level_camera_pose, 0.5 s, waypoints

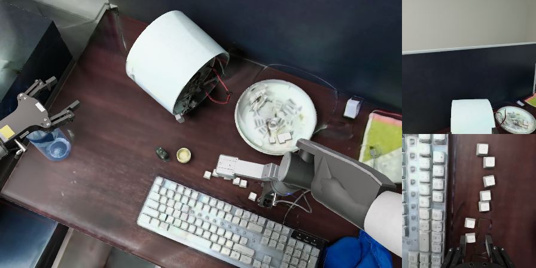R 151 1050 241, -12 99 6, 30 -2 95, 31. L -266 764 364, 71 12 70, 70 1 -71, 65. Camera 1089, 0 94 35, 100 0 0
R538762310488599506530498595031 L433691341571512570570501429065

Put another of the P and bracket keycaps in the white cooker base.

R540763307490600503525500597031 L433691341571512569570501428066
